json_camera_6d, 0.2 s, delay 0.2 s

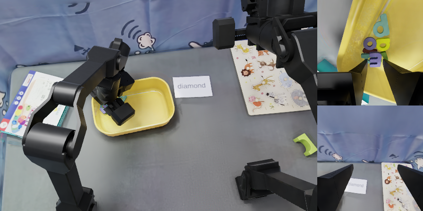R 202 -194 623, -11 -44 89, 99 -15 5, 85. L -165 4 812, -23 43 87, 67 72 -18, 30. Camera 784, 1 -38 -93
{"right": {"position": [0.202, -0.194, 0.623], "rotation": [-0.113, -0.887, -0.448, 0.988, -0.150, 0.049], "gripper": 0.085}, "left": {"position": [-0.165, 0.004, 0.812], "rotation": [0.708, -0.541, 0.454, 0.668, 0.721, -0.184], "gripper": 0.030}}

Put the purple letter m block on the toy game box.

{"right": {"position": [0.202, -0.194, 0.622], "rotation": [-0.114, -0.887, -0.448, 0.987, -0.151, 0.048], "gripper": 0.085}, "left": {"position": [-0.167, 0.005, 0.816], "rotation": [0.704, -0.541, 0.459, 0.669, 0.722, -0.176], "gripper": 0.019}}
